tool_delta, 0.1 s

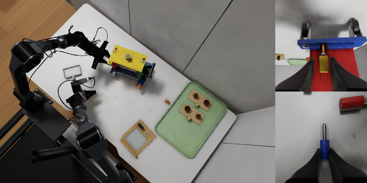R -313 1174 239, -11 95 30, 95 1 32, 14. L -155 1083 407, 64 72 -26, 39 -1 92, 27. Camera 1191, 0 98 22, 100 0 0

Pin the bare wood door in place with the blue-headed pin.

R500500500500500500486 L498502499499499499501
